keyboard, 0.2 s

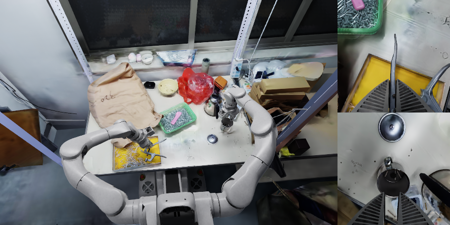R 388 1230 780, 18 97 15, -64 0 77, 25. L -156 1298 612, 29 94 17, 49 0 -87, 11. Camera 1378, -2 83 56, 100 3 0

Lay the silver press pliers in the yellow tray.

R> x1 L> a27 f2 e3 x11
